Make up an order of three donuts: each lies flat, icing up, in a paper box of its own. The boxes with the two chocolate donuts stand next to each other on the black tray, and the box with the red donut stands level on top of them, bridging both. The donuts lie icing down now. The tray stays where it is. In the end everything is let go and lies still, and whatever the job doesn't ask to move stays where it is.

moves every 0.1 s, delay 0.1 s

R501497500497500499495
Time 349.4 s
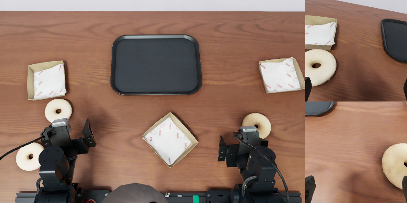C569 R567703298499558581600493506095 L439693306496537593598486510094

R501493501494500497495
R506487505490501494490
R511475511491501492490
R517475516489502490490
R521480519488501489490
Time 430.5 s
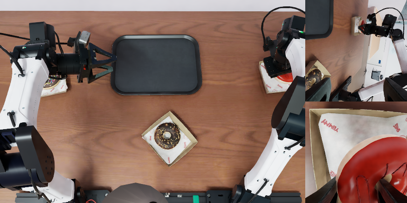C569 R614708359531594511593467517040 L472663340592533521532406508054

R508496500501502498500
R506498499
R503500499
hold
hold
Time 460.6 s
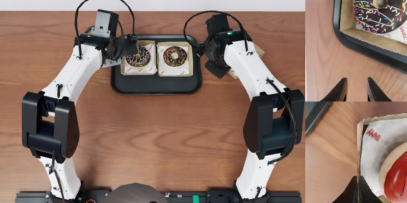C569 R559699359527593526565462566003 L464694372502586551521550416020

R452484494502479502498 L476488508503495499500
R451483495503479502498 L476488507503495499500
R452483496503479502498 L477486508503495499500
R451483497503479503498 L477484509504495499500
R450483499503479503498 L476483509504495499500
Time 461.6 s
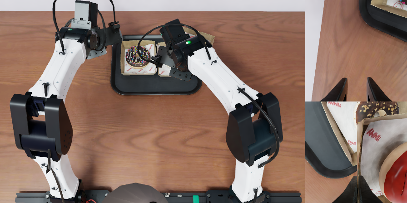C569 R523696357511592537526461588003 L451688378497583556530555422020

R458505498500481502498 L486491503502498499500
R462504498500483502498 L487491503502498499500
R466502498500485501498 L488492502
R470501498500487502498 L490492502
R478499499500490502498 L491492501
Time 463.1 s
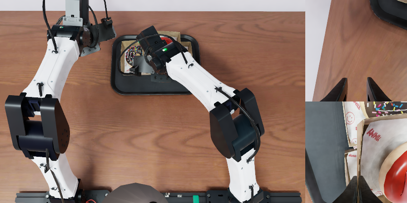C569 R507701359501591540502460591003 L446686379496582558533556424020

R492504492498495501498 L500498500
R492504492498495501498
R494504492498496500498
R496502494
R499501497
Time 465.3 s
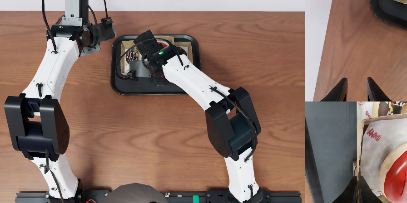C569 R503706357497593537498463593003 L446685379496581558533556424020

R500515500497501499500
R500513500497501499500
R500511500498501500518
R500510500498501500518
R500510500498501500511
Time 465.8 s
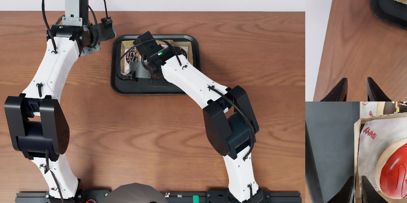C569 R503708357497593536498463593019 L446685379496581558533556424020

R501510499
R501510499
R500507499
R500495499500501501500
R499484500502500502500
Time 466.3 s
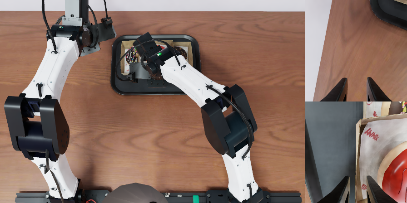C569 R503710357498594535498465594019 L446685379496581558533556424020

R499478498502500503500
R500472497503500503500
R500461495504499504500
R500449494505499506500
R506434500509501508500
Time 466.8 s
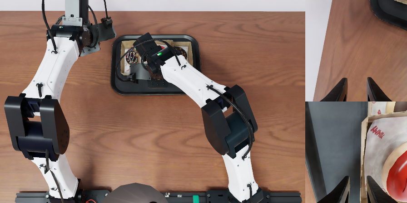C569 R503709355498594533498467594019 L446685379496581558533556424020

R512426507513503510500
R529427514514507509500
R548432520513511508500
R554446518511512505500
R550458513508511503500
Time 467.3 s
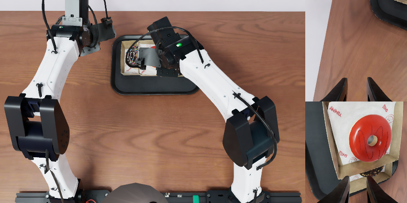C569 R514687361492589546511455589019 L446685379496581558533556424020

R544467507506509502500
R532474503505507501500
R535474501505507501500
R535474500505507501500
R537473500505508501500
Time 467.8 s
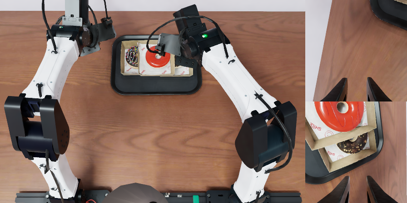C569 R526682365496587549521452585019 L446685379496581558533556424020

R533474500505507501500
R527477497505505501500
R523479496504504500500
R520480496504504500500
R517479496504503500500
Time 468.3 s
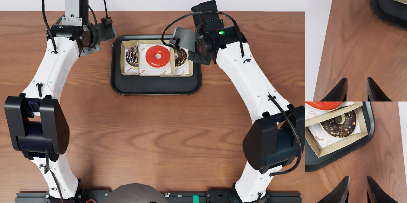C569 R537679367500586551528451582019 L446685379496581558533556424020

R516479496504503500500
R516478496504503500500
R516479495504503500500
R516478496505503500500
R513478495505502500500
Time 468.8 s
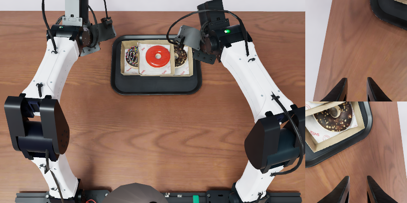C569 R541678367501586552531451581019 L446685379496581558533556424020

R510479495504501500500
R508482495504501500500
R507482495504501500500
R507482495504501500500
R507482495504501500500
R506484496503501500500
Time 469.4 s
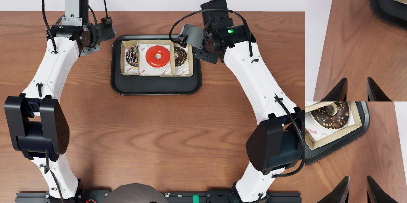C569 R542675367501584554532449580019 L446685379496581558533556424020

R504491497
R502499498
R501502499
R501502499
R501502500
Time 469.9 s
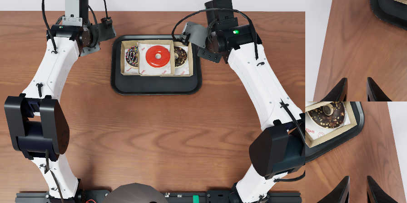C569 R543673366501584555533448579019 L446685379496581558533556424020

hold
hold
hold
hold
hold
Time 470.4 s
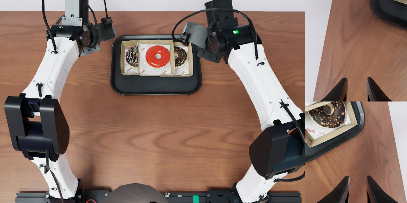C569 R543673366501584555533448579019 L446685379496581558533556424020

hold
hold
hold
hold
hold
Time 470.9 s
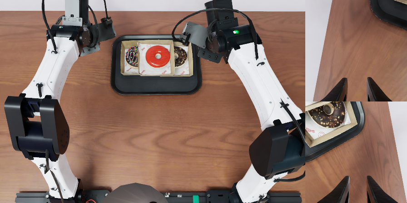C569 R543673366501584555533448579019 L446685379496581558533556424020

done
